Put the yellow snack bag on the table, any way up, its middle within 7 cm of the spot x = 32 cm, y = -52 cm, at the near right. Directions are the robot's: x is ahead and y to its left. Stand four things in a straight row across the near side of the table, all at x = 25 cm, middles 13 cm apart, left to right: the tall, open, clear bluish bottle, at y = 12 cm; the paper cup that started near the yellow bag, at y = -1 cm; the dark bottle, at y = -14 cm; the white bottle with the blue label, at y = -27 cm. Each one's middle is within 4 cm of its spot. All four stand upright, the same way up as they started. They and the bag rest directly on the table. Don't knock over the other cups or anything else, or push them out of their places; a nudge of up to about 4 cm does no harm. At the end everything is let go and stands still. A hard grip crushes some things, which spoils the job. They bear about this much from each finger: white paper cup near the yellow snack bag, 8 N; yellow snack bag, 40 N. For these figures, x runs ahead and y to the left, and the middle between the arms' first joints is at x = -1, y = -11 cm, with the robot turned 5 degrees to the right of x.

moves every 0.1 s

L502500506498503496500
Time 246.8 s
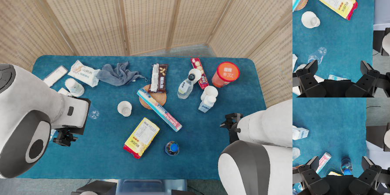C570 R566641262499600500489500401085e555555145 L442638275500600499490499401085e431555158

L505499511496505493500
L510501522494509487500
L515504531491512483500
L518509538488515480500
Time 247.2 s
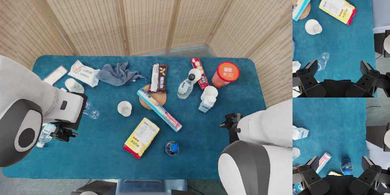C570 R566641262499600500489500401085e555555145 L444637279511599497482499402085e429553163

L519514543487516480500
L518518543486516480500
L517520542486516480500
L518522542487516480500
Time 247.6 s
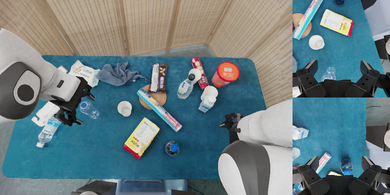C570 R566641262499600500489500401085e555555145 L448641289529594483466494406085e428548184

L518523543487516480500
L518526544488516480500
L517528544488516481500
L516532543489516481500
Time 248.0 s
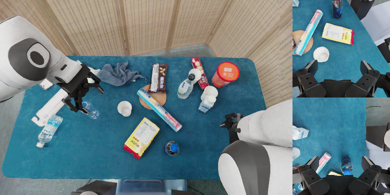C570 R566641262499600500489500401085e555555145 L453647299543584468451492413085e432548209

L515535542489516480500
L514539540490514482500
L512541539492512484500
L511543538493511485500
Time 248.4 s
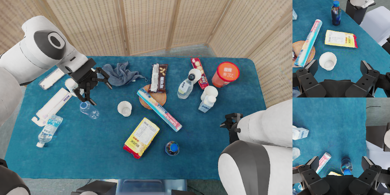C570 R566641262499600500489500401085e555555145 L457657308550574456440493420085e436555230

L508531529495508489500
L508531525495508489500
L509532523494508487500
L510534522494508486500
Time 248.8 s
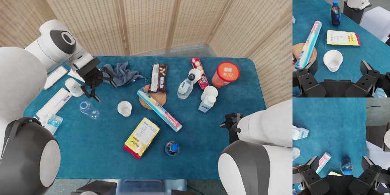C570 R566641262499600500489500401085e555555145 L459668315553566447433495426085e438566246

L512539517495507488500
L512540512496505490500
L513535506497503492500
L513527503498502494500
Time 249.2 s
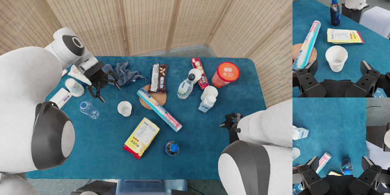C570 R566641262499600500489500401085e555555145 L462680317555560441429497430085e438575256

L510517503499501495500
L509512502501501496500
L508510502501500496500
L508510501501500496500
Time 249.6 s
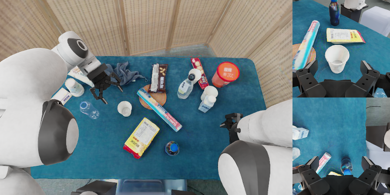C570 R566641262499600500489500401085e555555145 L463683316555558440428497431085e439577258

L508512500501499497500
L508514500501499497500
L508515499501499497500
L508514498501499497500
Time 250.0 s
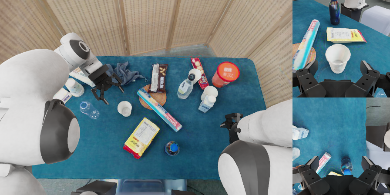C570 R566641262499600500489500401085e555555145 L464685316555558440427497431085e439578258

L507511498501499497500
L506508498501499497500
L505506499502499497500
L505505499502499497500
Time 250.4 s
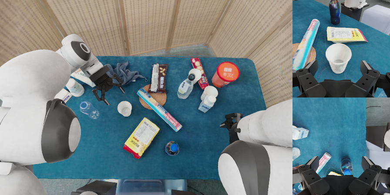C570 R566641262499600500489500401085e555555145 L465686316555558440427498431085e439579259

L504505499
L503503499
L503503499
L503503499
L503503499
L503503499
L503502499
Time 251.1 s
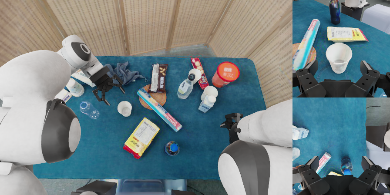C570 R566641262499600500489500401085e555555145 L465687316556558440427499431085e439579259

L503502499
L502501499
hold
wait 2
L504508496
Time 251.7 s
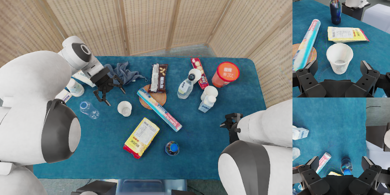C570 R566641262499600500489500401085e555555145 L466687315556558441428500431085e439579259

L508517491
L512525486
L515530483
L515530484
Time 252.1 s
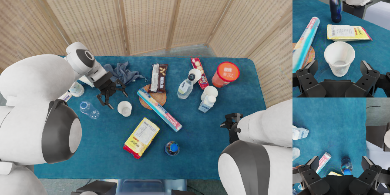C570 R566641262499600500489500401085e555555145 L469694312557557441428500430085e440579259

L514528486
L512524489
L510521491
L509518492
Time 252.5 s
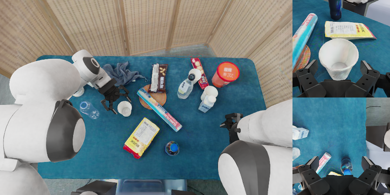C570 R566641262499600500489500401085e555555145 L473701308557557441428500430085e441581260

L508517493
L506512495
L504508497
L502505500500501501480
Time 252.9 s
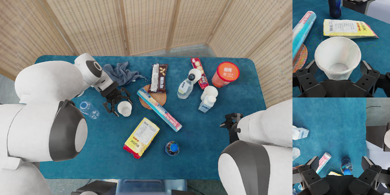C570 R566641262499600500489500401085e555555145 L474704306557557441428500430085e442581261

L501503501500500501480
L501503501500500501480
L501503501500501501495
L501503501
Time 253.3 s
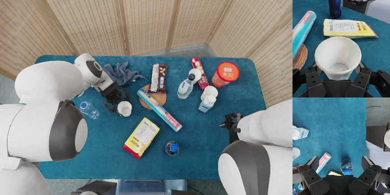C570 R566641262499600500489500401085e555555145 L474704306557557441428500430065e442581261

L501503501
L501503501
L501503501
L501503501
L500503501
L500502501
L498495502
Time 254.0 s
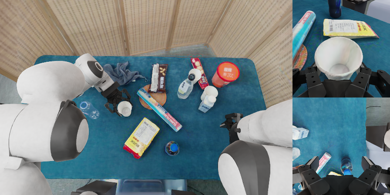C570 R566641262499600500489500401085e555555145 L475704306557557441428500431065e442581261

L498487502
L497476503
L498466502
L498457500
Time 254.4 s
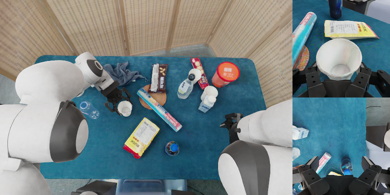C570 R566641262499600500489500401085e555555145 L475702307557557441428501431065e442580260

L497452499
L496461497
L496472495498499502500
L495483492498500503500
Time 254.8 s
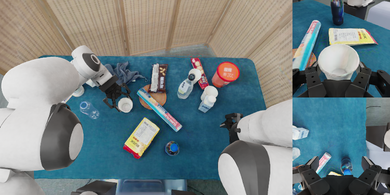C570 R566641262499600500489500401085e555555145 L476693309558557442428503431065e442577257

L495490490497500503500
L495492489497500503500
L495492490497500503500
L495491491497500503500
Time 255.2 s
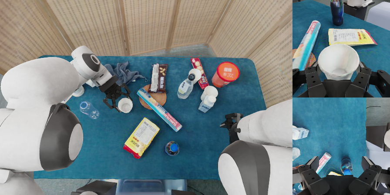C570 R566641262499600500489500401085e555555145 L476693309558557442428503431065e441576257

L495491492498500503500
L495491492498500503500
L495491492498500503500
L495491492498500503500
L495491492498500503500
L495491493498500503500
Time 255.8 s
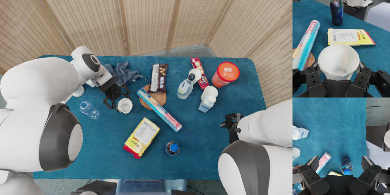C570 R566641262499600500489500401085e555555145 L475693308557557441428501431065e441576256

L496491494
L498493496
L499496497
L499498498
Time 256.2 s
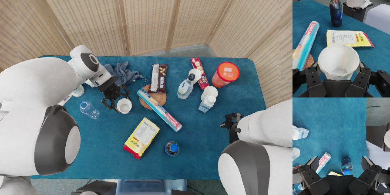C570 R566641262499600500489500401085e555555145 L475691307557558441428500430065e441574255

L499499498
hold
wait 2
L499491490500504500500
L498483481500507500500
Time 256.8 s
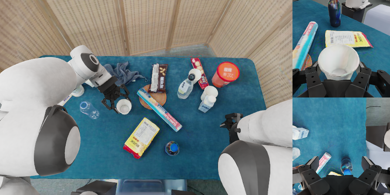C570 R566641262499600500489500401085e555555145 L474690305556557440427499432065e441573254

L497474464500512500500
L497467451501515499500
L497470446502517498500
L497475445502517497500
